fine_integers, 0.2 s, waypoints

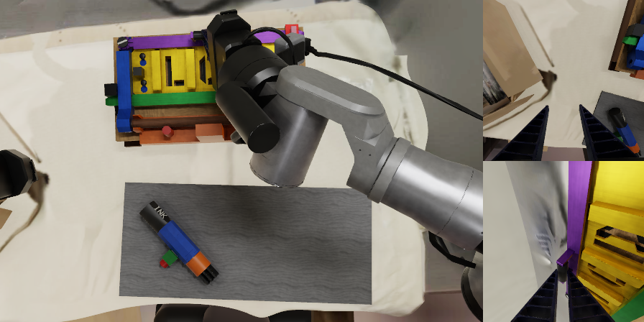R 561 38 95, 64 31 -70, -72 -7 -69, 15. L 340 300 143, 20 6 -98, 26 -97 0, 44. Camera 304 1 749, 10 -3 -100, 0 -100 3
56076,3789,9512,-18494,15105,-4283,1457,34048,30008,14305,-30682,-4066,-3181,4429

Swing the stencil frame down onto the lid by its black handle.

56442,4003,8989,-18450,15015,-4280,0,34064,30009,14323,-30678,-4064,-3190,4440
